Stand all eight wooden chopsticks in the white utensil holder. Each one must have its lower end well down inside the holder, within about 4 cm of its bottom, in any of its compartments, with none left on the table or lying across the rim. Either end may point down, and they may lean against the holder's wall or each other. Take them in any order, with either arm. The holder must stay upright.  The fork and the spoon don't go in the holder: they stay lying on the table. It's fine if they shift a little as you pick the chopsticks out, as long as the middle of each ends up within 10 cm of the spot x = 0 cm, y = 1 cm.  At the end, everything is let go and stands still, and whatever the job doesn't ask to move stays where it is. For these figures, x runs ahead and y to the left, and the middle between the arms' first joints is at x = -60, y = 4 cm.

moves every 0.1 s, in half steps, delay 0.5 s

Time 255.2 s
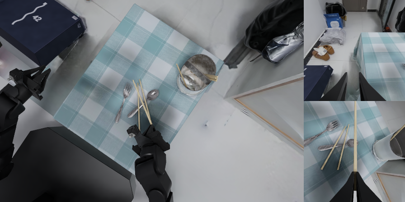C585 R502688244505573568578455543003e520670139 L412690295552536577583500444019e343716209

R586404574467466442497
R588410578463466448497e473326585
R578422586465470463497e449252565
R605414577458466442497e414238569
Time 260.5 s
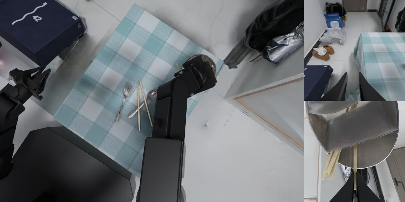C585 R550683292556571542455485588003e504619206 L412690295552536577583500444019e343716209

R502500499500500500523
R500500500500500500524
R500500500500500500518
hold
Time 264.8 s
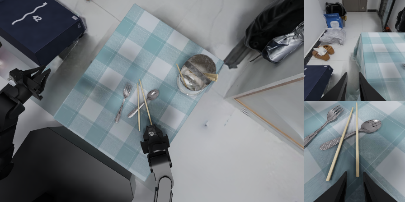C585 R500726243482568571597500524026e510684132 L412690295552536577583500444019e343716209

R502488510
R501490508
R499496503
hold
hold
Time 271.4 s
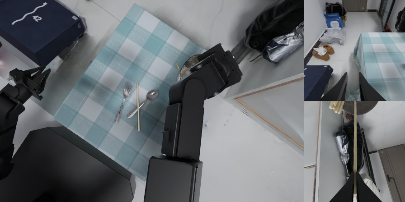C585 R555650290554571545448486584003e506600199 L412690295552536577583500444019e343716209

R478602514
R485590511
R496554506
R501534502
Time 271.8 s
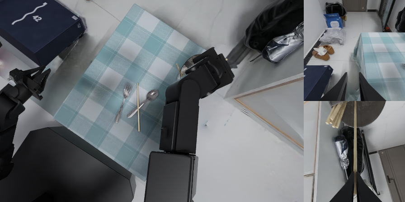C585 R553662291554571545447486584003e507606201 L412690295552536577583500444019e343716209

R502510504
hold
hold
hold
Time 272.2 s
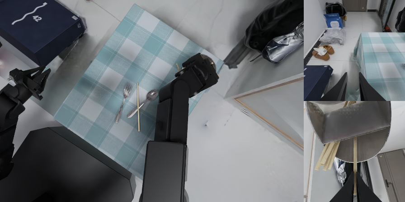C585 R549681294552572546446487583003e506617205 L412690295552536577583500444019e343716209

hold
hold
hold
hold
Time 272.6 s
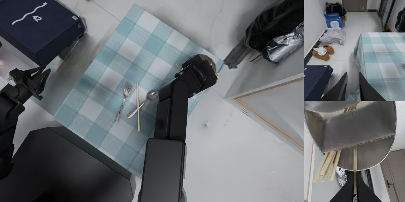C585 R549684294553572545446487583003e505619205 L412690295552536577583500444019e343716209

R498500501500500500524
R498500501500500500524
R500500500500500500518
hold
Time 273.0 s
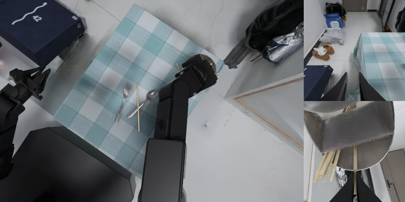C585 R549684294552572546447486583003e505619205 L412690295552536577583500444019e343716209

hold
hold
hold
R491496489504504505500
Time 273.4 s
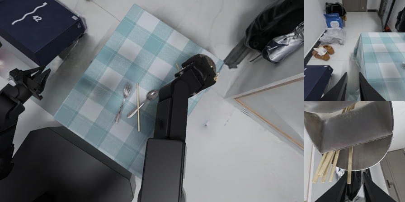C585 R549684294552572546447485583025e505619206 L412690295552536577583500444019e343716209

R480492478511508511500
R447490451523516527500
R437490418532528539500
R421502406538530549500
R404514408541532554500
R402518413541532556500
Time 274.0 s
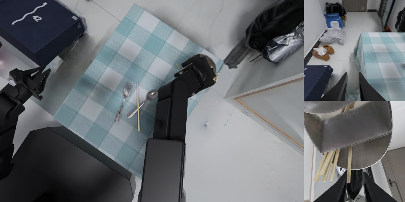C585 R548683294552571546450482585026e507620203 L412690295552536577583500444019e343716209

R414512415541534556500
R428510413537540556500
R434512413534540555500e483622388
R433520415531540557500e471612391
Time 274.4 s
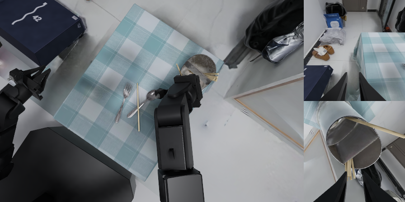C585 R536683279545574551481452586026e520630184 L412690295552536577583500444019e343716209

R430526412528540560500
R433530413524538557500
R432532412522538558500
R427546411519538559500
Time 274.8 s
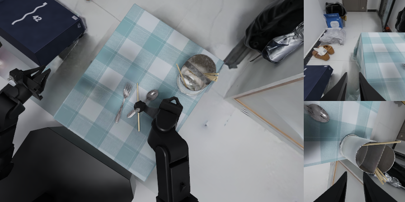C585 R519688263529575560530434568026e523658162 L412690295552536577583500444019e343716209

R424554413515538561500
R427564431514532559500
R429570450513528555500
R460558473506520539500
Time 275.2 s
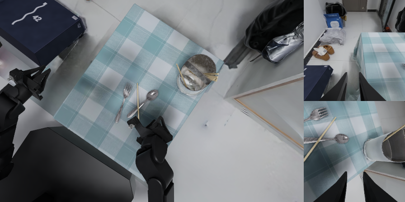C585 R505695247515573567576448539026e514679141 L412690295552536577583500444019e343716209

R481540491503512523500
R502510506506506508500
R505504502
R501504497
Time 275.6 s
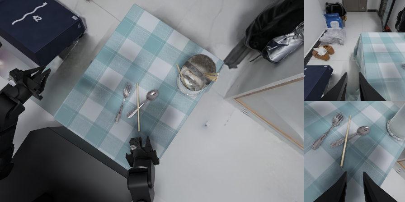C585 R493709232503570571598484511026e500692122 L412690295552536577583500444019e343716209

hold
hold
R500510515
R499518529497500499500
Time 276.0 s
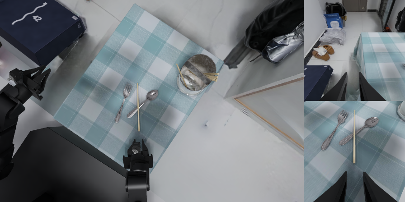C585 R489716230498568573600499503026e491697117 L412690295552536577583500444019e343716209

R499536548495500498500
R497538564497500497500
R500534552
R500528535
R503512518
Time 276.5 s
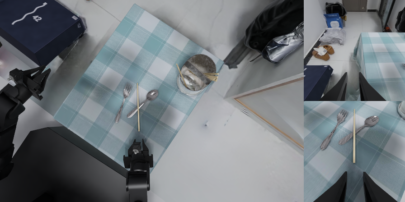C585 R489717230498568573600500503026e491698118 L412690295552536577583500444019e343716209

R504498514
R503490512
R503488512
R503490512
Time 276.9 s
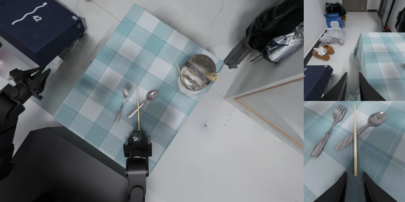C585 R488725238498570571600500502026e489701126 L412690295552536577583500444019e343716209

R503488512
R502492510
R500496504
hold
hold
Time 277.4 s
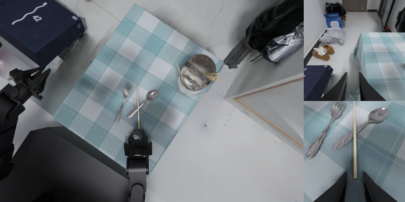C585 R488727239498571571600500502026e489702127 L412690295552536577583500444019e343716209

hold
R497506508
R496514515
R496518515
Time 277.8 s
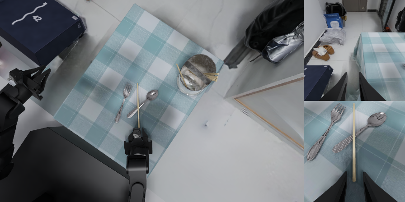C585 R489726240499570571600499502026e490702128 L412690295552536577583500444019e343716209

R499518513
R503514507
R501510508
R500506504
R501504502
R501502502500500500475
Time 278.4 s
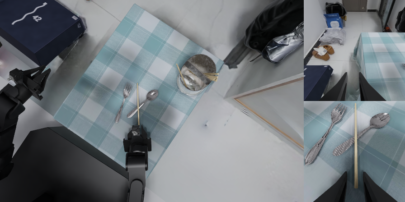C585 R488728243499570571600499502026e489702130 L412690295552536577583500444019e343716209

R502502499498500501475
R502500499500500500488
hold
hold
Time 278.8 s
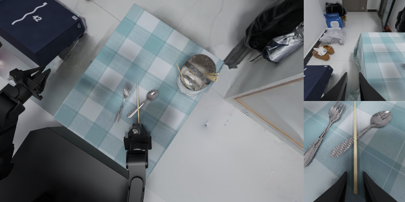C585 R488730244499570571600499502026e489703132 L412690295552536577583500444019e343716209

hold
R500482500
R500464500
R503416501501494491498
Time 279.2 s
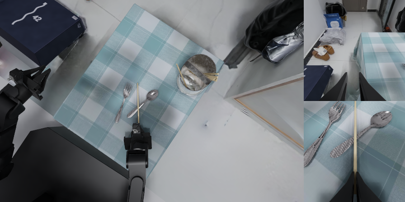C585 R488730244499570571600499502003e489703132 L412690295552536577583500444019e343716209

R506372504503488481498
R518330516506476463498
R528324514501468447498
R536330517497462438498
R539340520494458435498
R557352526488456431498
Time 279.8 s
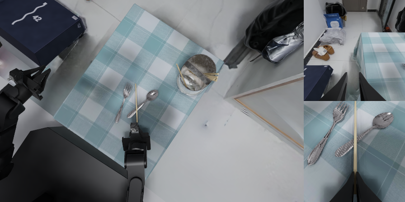C585 R487724244499574568600497505003e491701134 L412690295552536577583500444019e343716209

R570358531485454430498e602324561
R588374538477458431498e585308557
R605386538472462429498
R608398550471462436498
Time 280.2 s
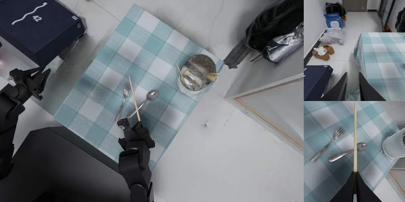C585 R492692247509574566589464529003e507686145 L412690295552536577583500444019e343716209

R606408555468460440498e508344564
R616412568466464441498e486376584
R613414571462464442498
R601438583463464459498
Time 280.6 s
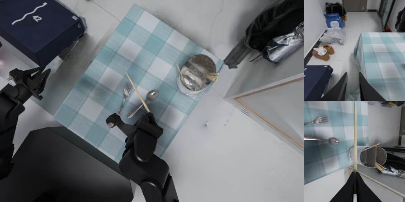C585 R503664254523574563544434561003e524655159 L412690295552536577583500444019e343716209

R616442579455458445498e416246558
R643448585454460437498e393294587
R657470587450462439498e379370619
R638490563455476452498e401438610
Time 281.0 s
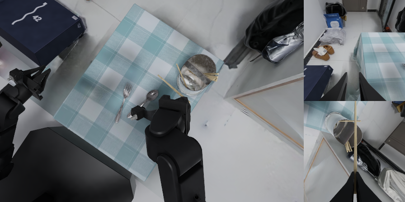C585 R525646265540573556491443581003e525625172 L412690295552536577583500444019e343716209

R608496534471496467498e432490585
R559494510492504486498
R523504499
R507516495
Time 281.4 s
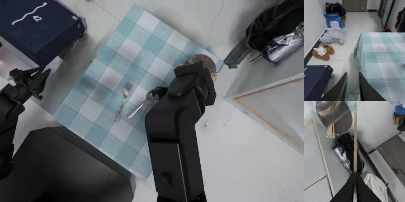C585 R537640282542573555458462583003e516598183 L412690295552536577583500444019e343716209

R502518499
R499518498
R501518497
R501516497
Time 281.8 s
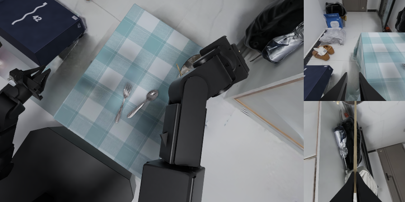C585 R553637290553571546447485584003e503591197 L412690295552536577583500444019e343716209

R501510497
R500504500
hold
hold
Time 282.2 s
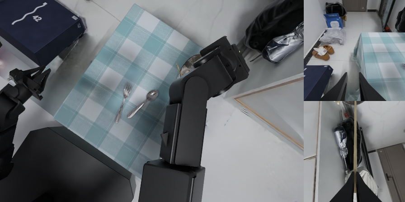C585 R553637290552572546447485583003e503591197 L412690295552536577583500444019e343716209

R500510500
R499520503
R500532504503500501498
R498536505
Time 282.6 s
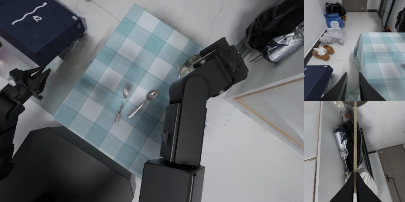C585 R553639289552572545447486584003e504592198 L412690295552536577583500444019e343716209

R492538506
R492536506
R491538504
R491540504
R489540505
R491540504
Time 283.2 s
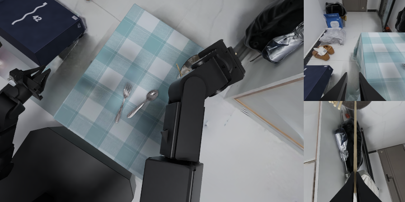C585 R554644290553571545447486584003e504595199 L412690295552536577583500444019e343716209

R488558507
R484574509
R481598510
R481604512
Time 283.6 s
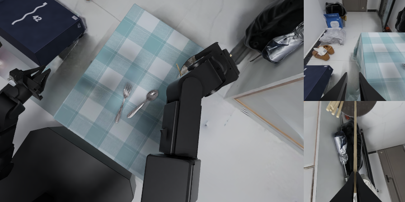C585 R553651291553571546447487583003e505599200 L412690295552536577583500444019e343716209

R478596516
R479582518
R484552513
R491532508
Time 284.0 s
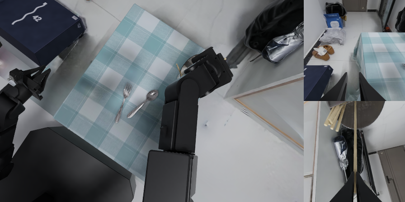C585 R553663292554571546447486584003e506606201 L412690295552536577583500444019e343716209

R495508509
R495498509
R493496509
R491496508
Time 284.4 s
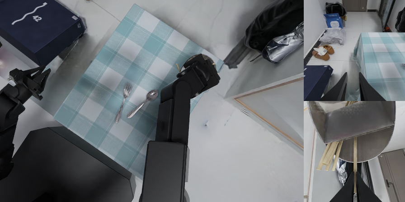C585 R550681293553572546446487583003e506616205 L412690295552536577583500444019e343716209

R492496508
R491498508
R494496507
R497498503
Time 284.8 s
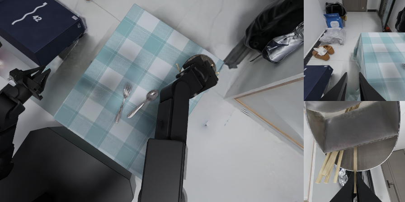C585 R550684293553572545446487583003e505619205 L412690295552536577583500444019e343716209

hold
hold
hold
R500498500500500500518
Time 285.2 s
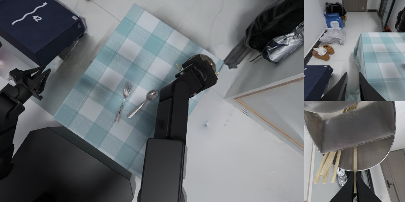C585 R549684294552572546447486583003e505619206 L412690295552536577583500444019e343716209

R500500500500500500518
R500500500500500500514
hold
hold
hold
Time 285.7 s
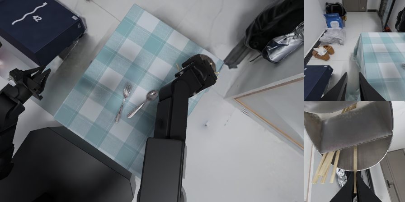C585 R549684294552572546447485583005e505619206 L412690295552536577583500444019e343716209

hold
R488494492507508506500
R475490482511514511500
R436492467523524523500
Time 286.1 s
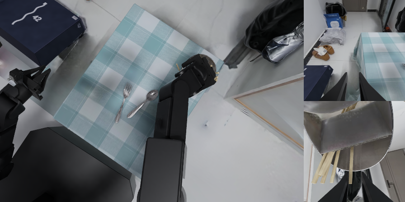C585 R549684294552572546447485583020e505619205 L412690295552536577583500444019e343716209

R424492443535538531500
R406506438541542541500
R393522439545544544500
R396524444547546545500
R404518443548548547500
R419512443547550545523
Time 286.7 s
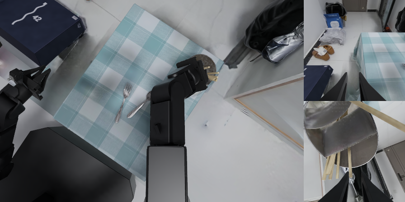C585 R543681290555570546465469589020e509622200 L412690295552536577583500444019e343716209

R414514447549548542523
R409518450546548541513
R395524453547546543500
R398524454547546545500e402630459
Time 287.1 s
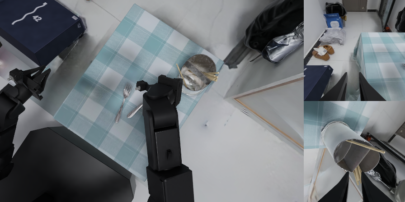C585 R524685278551571547512439579020e517650184 L412690295552536577583500444019e343716209

R404524449547548543500
R408530448545550544500
R406532449545548544500
R409544450544550547500
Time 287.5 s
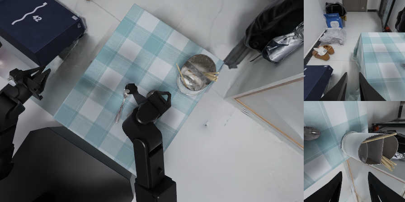C585 R511689267550571549558430541042e508679172 L412690295552536577583500444019e343716209

R411552449544550547500
R422566455539546546500e324556445
R433576461536544543500e344536445
R467564475523534529500
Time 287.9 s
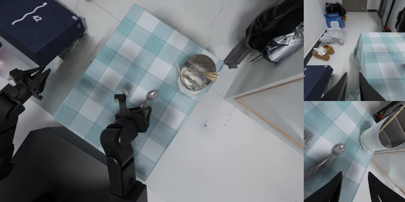C585 R494696258548570553584447492042e485702164 L412690295552536577583500444019e343716209

R485552489510518518500
R504526498503510507500
R501510497e510500498
R498504496e516500496
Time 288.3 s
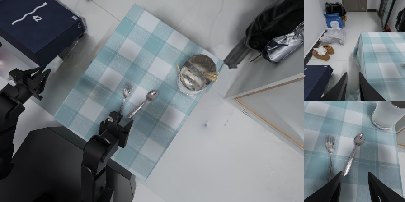C585 R478708249545567558586485450042e455715155 L412690295552536577583500444019e343716209

hold
R506500498
R506500498
R504500498
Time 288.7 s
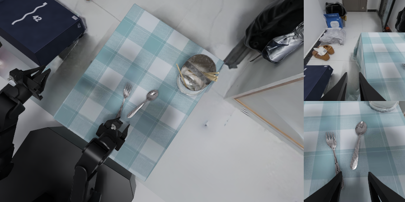C585 R475715247545568558579500439042e443717151 L412690295552536577583500444019e343716209

hold
hold
hold
hold
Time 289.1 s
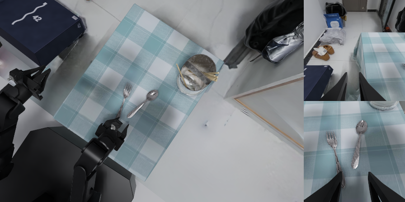C585 R475715247545568558579501439042e443717150 L412690295552536577583500444019e343716209

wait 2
R508504508
R515510515
R529524533498502501500
R543534545e561490535
R542540543497504503500e564488533
R538538534492500497500
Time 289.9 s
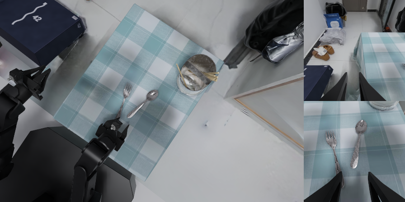C585 R475716247545568558579500439042e444717151 L412690295552536577583500444019e343716209

R517530523
R508524518
R503508512e514496507
R501500508e514496507
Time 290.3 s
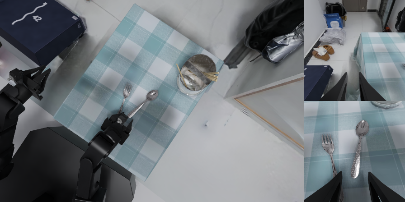C585 R480721253544569557578501438042e449716154 L412690295552536577583500444019e343716209

R503492507
R501494506
R498496505
R500494504
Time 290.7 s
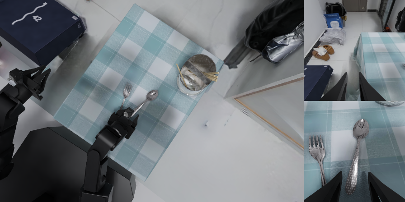C585 R483727256545570555578499438042e455715157 L412690295552536577583500444019e343716209

R500494504
R500496504
hold
hold
hold
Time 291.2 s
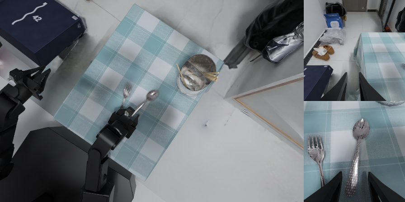C585 R484727257545570555578499438042e456715157 L412690295552536577583500444019e343716209

R502508504
R504516509
R507520510
R508518509e518494507
R508514508e522494506
R509510505
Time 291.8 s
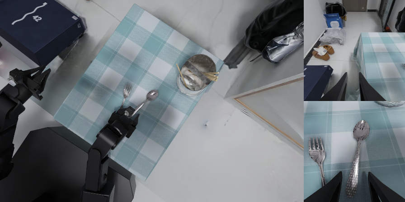C585 R484727258545570556578499438042e457715158 L412690295552536577583500444019e343716209

R508508499
R504506498
R504504498500500500460
R504502498500500500460e513498499
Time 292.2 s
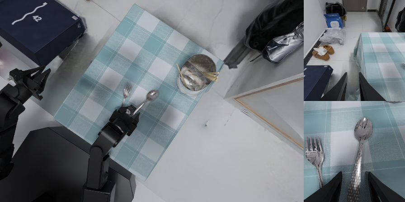C585 R484730260544570556578500438042e458714159 L412690295552536577583500444019e343716209

R505502496497500499473e513498499
R507504495497500499488
R506502498499500498488
R505504496499500498488
